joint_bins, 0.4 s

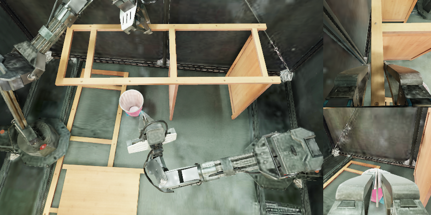R joints 16 21 1 -82 79 115, 71 45 248, 90 40 -19, 39 -92 -8, 4. L joints 51 20 -40 -28 80 43, 359 54 337, 5 -63 -77, -100 -9 1, 19. Camera -155 -27 890, 38 2 -93, 9 -100 1

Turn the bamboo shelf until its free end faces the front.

114 154 109 119 121 122 0 128 128 128 128 128 128 0
